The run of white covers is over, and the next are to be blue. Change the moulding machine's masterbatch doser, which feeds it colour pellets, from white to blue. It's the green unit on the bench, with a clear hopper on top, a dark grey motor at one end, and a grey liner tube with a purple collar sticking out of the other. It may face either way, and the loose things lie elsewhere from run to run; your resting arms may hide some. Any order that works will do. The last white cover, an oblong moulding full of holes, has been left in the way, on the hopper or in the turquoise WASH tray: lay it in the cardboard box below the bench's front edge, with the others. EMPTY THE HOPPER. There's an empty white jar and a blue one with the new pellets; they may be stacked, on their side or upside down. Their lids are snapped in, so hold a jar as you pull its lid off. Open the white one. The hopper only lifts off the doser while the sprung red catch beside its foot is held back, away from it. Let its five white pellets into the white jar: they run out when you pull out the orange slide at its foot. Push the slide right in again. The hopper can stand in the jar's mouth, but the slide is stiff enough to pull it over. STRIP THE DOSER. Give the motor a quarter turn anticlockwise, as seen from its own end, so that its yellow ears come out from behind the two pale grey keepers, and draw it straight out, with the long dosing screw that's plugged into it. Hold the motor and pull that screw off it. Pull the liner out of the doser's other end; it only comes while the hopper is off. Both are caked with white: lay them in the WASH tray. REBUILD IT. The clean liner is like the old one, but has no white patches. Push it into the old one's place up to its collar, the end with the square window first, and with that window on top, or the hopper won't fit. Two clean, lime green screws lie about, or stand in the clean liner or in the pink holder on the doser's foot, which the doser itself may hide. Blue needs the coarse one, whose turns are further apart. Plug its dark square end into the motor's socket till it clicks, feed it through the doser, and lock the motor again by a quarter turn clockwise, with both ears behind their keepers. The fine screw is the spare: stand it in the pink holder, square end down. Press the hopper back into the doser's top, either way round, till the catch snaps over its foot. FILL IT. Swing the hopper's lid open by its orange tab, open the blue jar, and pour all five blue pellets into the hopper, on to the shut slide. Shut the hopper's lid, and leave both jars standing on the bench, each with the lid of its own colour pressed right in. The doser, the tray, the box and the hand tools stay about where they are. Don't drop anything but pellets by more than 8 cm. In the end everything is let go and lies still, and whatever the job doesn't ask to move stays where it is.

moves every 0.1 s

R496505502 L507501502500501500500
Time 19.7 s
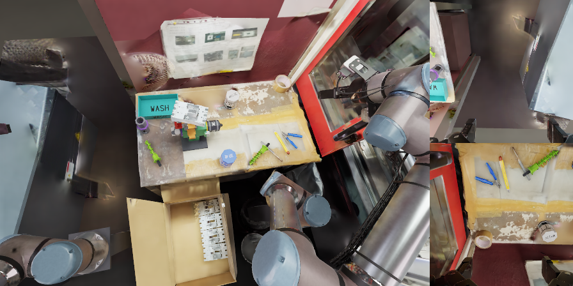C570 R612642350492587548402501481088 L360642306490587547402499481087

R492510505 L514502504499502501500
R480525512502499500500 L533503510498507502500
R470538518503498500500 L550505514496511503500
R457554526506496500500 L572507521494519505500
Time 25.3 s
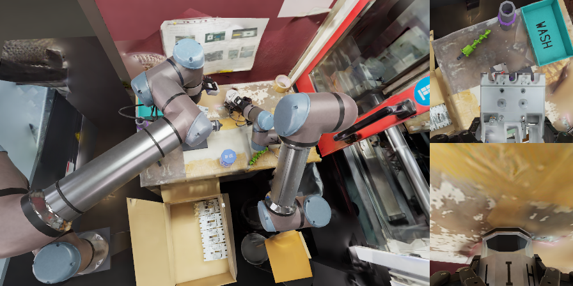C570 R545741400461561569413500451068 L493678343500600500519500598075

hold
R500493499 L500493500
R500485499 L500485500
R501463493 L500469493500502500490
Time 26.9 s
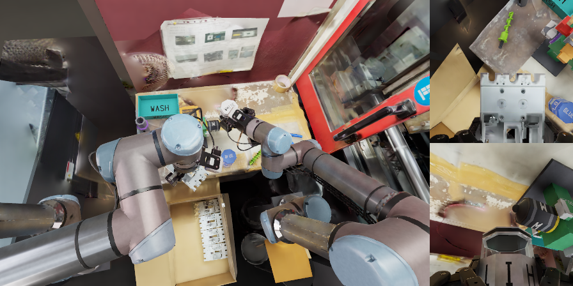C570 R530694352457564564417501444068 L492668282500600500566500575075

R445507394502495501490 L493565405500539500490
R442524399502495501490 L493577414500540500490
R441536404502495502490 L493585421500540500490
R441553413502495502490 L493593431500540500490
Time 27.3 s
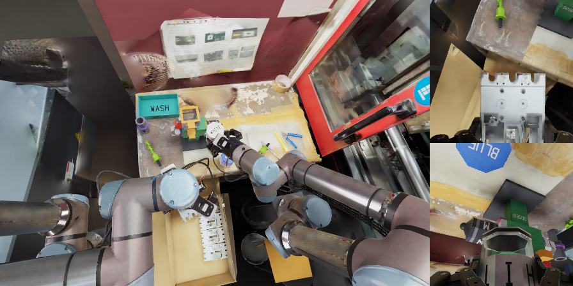C570 R515699328454562563420501440068 L491686261500600500587500549075

R441564421502496502490 L493598438500540499490
R444578432502496503490 L493603447500539499490
R447588442502496503490 L493607453500538499490
R456589457502497503490 L493610460500537500490
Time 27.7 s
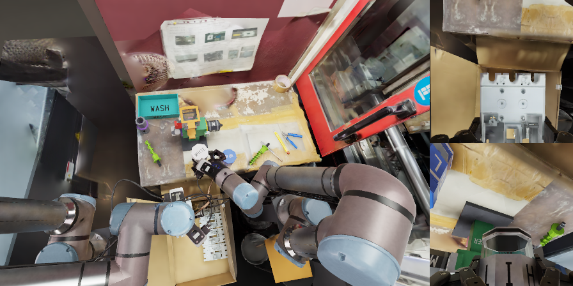C570 R501717311450561562422500437068 L489710247500600500598500519075

R465589468502497502490 L493612466500536500490
R477574480 L494613472500534500490
R487560488 L494614476500532500490
R493544493 L494615481500529500490
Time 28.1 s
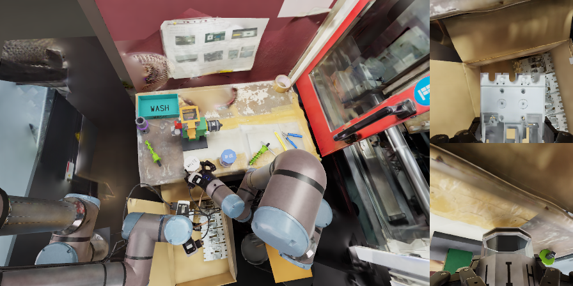C570 R494735305449559562423500436068 L488738240500600500599500490075

R497532497 L494616485500526500490
R499520498 L494616489500522500490
R500511499 L495615492500519500490
R500505500 L496613495500513500490
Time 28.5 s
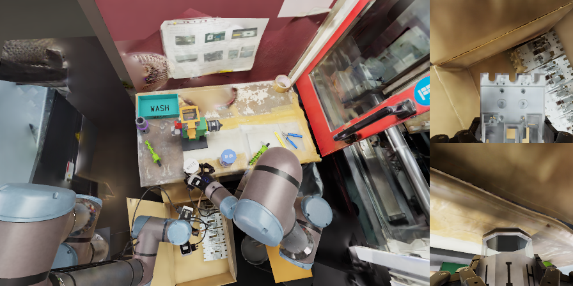C570 R494741305448559562423500436068 L488766237500600500596500471075

R500502500 L496610497500508500490
R501502500 L497609499500505500490
R501502499 L497608499
R501502499 L499602500
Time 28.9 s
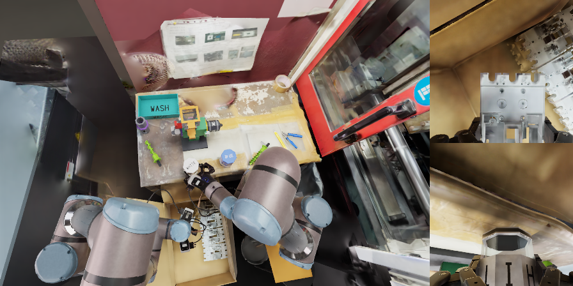C570 R493741305448558562423500436068 L487789236500600500594500466075

R501502499 L499596500
R501502499 L499578500
R501502499 L499562500
R501502499 L500544500
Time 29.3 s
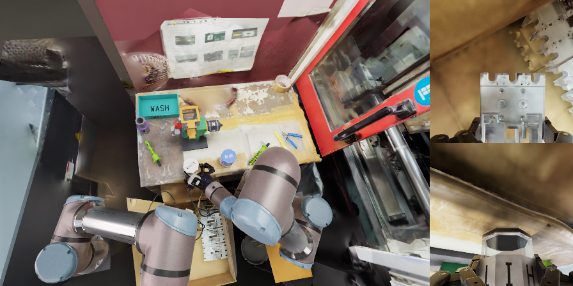C570 R493741305448558562423500436068 L487810236500600500594500465075

R501502499 L500532500
R501502499 L501520500
R501502499 L501512500
R501502499 L501507500500500500514
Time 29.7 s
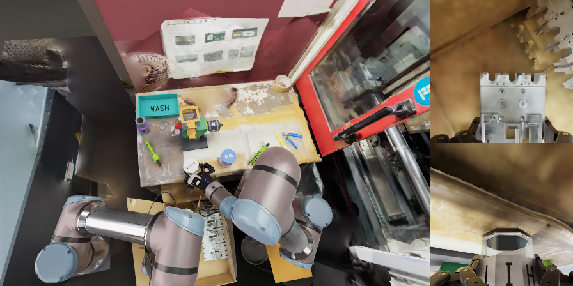C570 R493741305448558562423500436068 L486817236500600500594500465075

R501502499 L501503500500500500511
R501502499 L501502500500500500511
R501502499 L501501500500500500511
R501502499 L501500500500500500508
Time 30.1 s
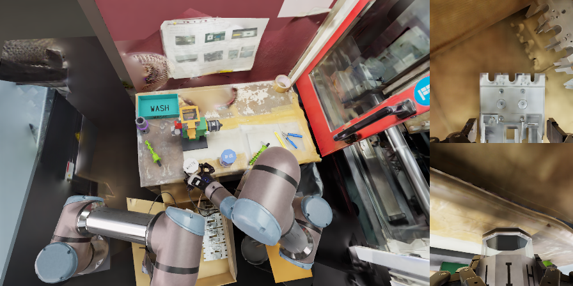C570 R493741305448558562423500436068 L487818236500600500594500465086

R501502499
R501502499
R501502499
R501502499
R501502499
R501502499
R501502499
R501502499
R501502499
R501502499
R501502499 L500493500
R501502499 L500486500
R501502499 L500469500
R501502499 L500454500
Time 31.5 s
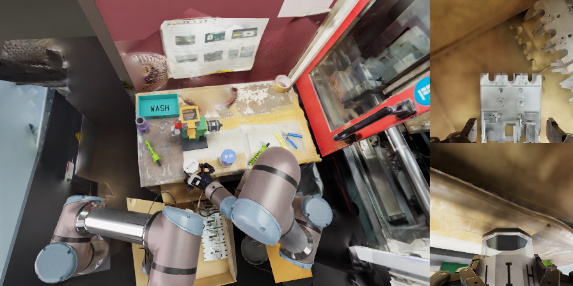C570 R493741305448558562423500436068 L487814236500600500594500465086

R501502499 L499439500500499500500
R501502499 L499428499500498500500
R501502499 L497414500499494500500
R501502499 L496403500498491500500
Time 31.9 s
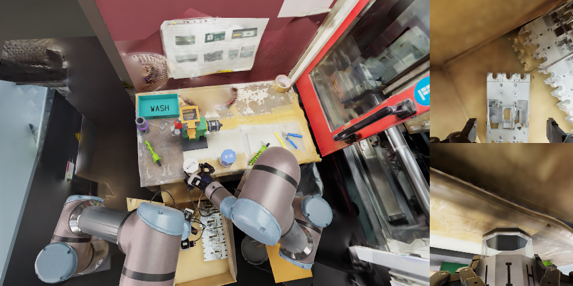C570 R493741305448558562423500436068 L487798236500600500594500467086

R501502499 L494395502497487500500
R501502499 L493390504497485500500
R501502499 L492387507496482500500
R501502499 L491386510496479500500
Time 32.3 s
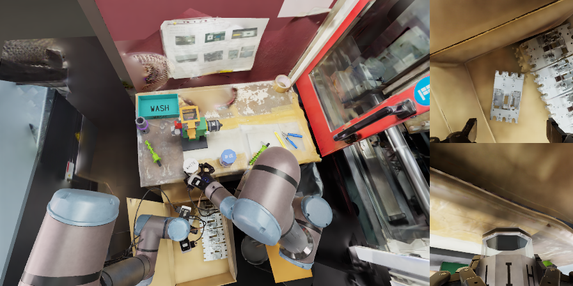C570 R493741305448558562423500436068 L486772237500600497598499478086

R501502499 L491385513496477500500
R501502499 L491385516495475499500
R501502499 L492385521495474499500
R501502499 L493385525495473499500
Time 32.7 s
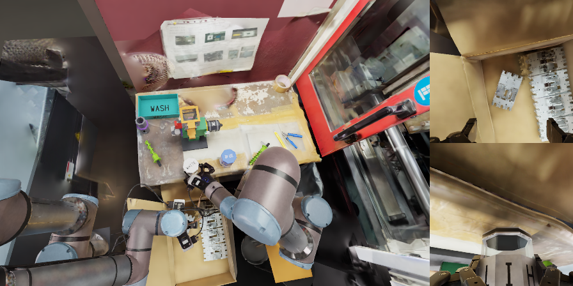C570 R493741305448558562423500436068 L484745241501600494600499498086

R501502499 L494387533494473499500
R501502499 L494389539494472499500
R501502499 L496395550494472499500
R501502499 L497400560494472499500
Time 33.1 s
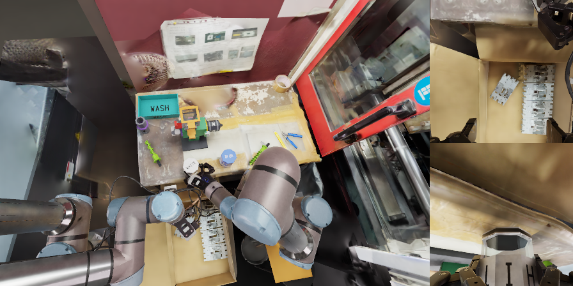C570 R493741305448558562423500436068 L483718250504599489598499521086

R501502499 L501416575495473499500
R501502499 L504431587495473498500
R501502499 L509459597495474498500
R501502499 L513483604495476498500
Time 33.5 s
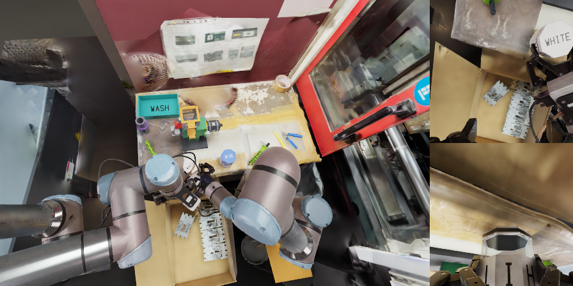C570 R493741305448558562423500436068 L484702267507599487592499540086

R501502499 L517511604495478498500
R501502499 L520533603496480499500
R501502499 L522549589497483499500
R501502499 L522559576497485499500
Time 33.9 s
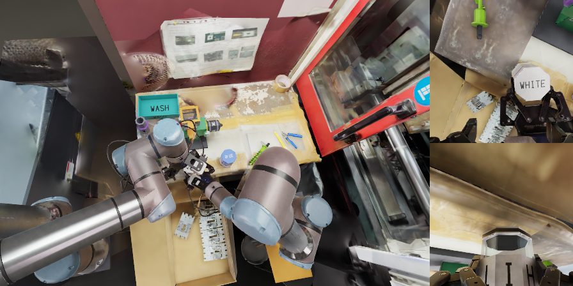C570 R493741305448558562423500436068 L488705291511598485583500556086

R501502499 L519555554498489499500
R501502499 L515548536498492499500
R501502499 L510533521499495499500
R501502499 L506521511
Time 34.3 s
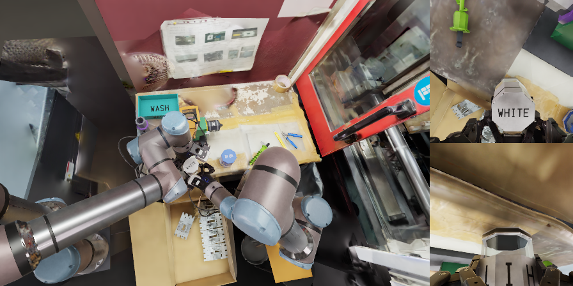C570 R493741305448558562423500436068 L493718304513598484577500563086

R501502499 L504511505
R501502499 L502506502
R501502499 L501503501
R501502499 L501502500
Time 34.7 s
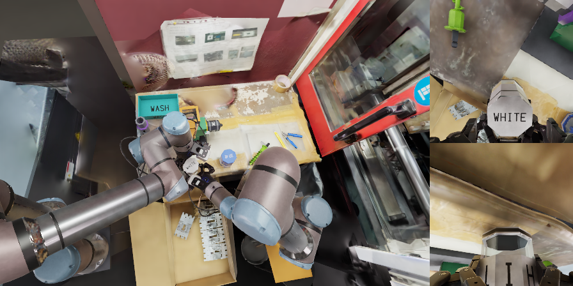C570 R493741305448558562423500436068 L493720305514598484577500564086

R501502499
R501502499
R501502499
R501502499
R501502499
R501502499
R501502499
R501502499 L500505500
R501502499 L500510499501499501500
R501502499 L501520498
